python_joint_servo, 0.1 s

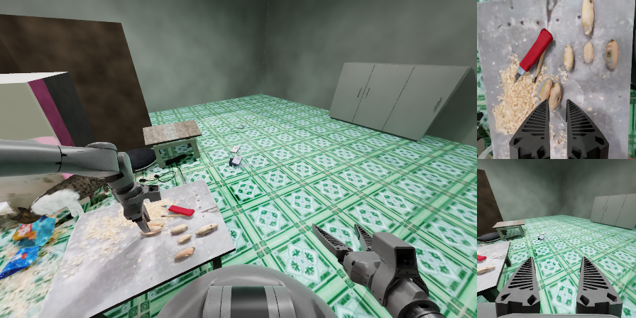R joints -125 3 11 -162 7 -19 7, 343 -271 239, 93 0 -37, 0 -100 0, 119. L joints -55 68 134 -100 -34 44 -41, 473 418 68, 8 4 -100, -92 -39 -9, 44. Base. Camera 37 27 689, 84 0 -54, 0 -100 0
right.servo_j([-2.178, 0.056, 0.198, -2.835, 0.131, -0.335, 0.119])
right.gripper.move(0.119)
left.servo_j([-0.961, 1.188, 2.342, -1.751, -0.599, 0.760, -0.708])
left.gripper.move(0.044)
base.move(0.000, 0.000, 0.000)

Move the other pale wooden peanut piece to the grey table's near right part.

left.servo_j([-0.974, 1.227, 2.377, -1.706, -0.536, 0.682, -0.744])
left.gripper.move(0.045)
base.move(0.000, 0.000, 0.001)
